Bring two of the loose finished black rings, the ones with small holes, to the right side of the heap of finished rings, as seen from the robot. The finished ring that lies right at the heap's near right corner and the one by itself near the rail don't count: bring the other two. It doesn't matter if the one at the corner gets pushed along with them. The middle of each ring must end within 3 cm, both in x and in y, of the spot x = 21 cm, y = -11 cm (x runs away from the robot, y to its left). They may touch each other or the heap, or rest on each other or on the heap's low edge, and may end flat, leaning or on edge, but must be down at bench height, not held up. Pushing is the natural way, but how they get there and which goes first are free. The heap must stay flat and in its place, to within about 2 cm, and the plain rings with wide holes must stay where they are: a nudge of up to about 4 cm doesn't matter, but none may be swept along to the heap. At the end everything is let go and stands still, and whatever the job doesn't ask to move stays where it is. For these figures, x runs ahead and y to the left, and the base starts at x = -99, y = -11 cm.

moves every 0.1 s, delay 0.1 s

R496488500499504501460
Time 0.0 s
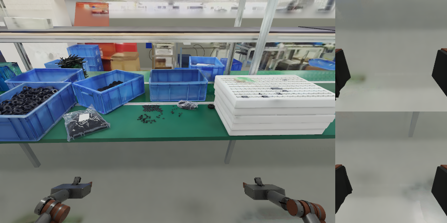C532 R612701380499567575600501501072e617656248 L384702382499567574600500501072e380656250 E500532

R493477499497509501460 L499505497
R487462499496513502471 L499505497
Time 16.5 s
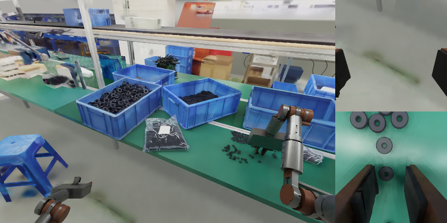C532 R619656398506598519595500468024e598621319 L385700383499567574600500501072e381654251 E500532

R499501502
R499501502
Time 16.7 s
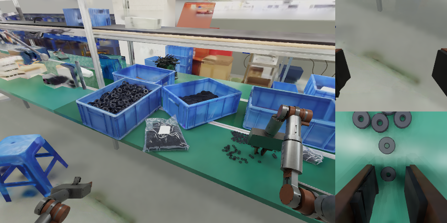C532 R619657399506598519595500468024e598621319 L385700383499567574600500501072e381654251 E500532

hold
R499501500
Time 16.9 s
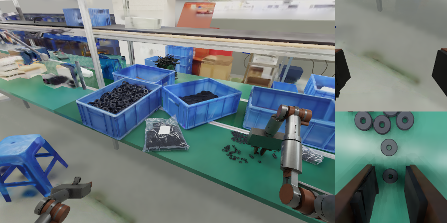C532 R618657399506598519595500468024e597621319 L385700383499567574600500501072e381654251 E500532

R500502500
R500503500
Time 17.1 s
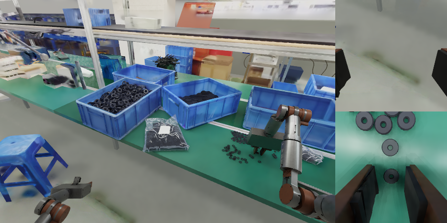C532 R618657399506598519595501468024e597621319 L385700383499567574600500501072e381654251 E500532

R500503500
R500503500
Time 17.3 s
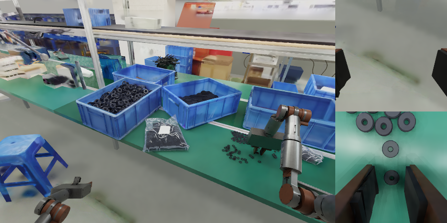C532 R618657400506598519595500468024e597621319 L385700383499567574600500501072e381654251 E500532

R500502500
R500500500
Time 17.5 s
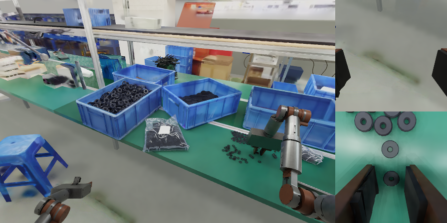C532 R618658400506598519595500468024e597621319 L385700383499567574600500501072e381654251 E500532

hold
R500500499
hold
R500500500500500500485
R500500500500500500485
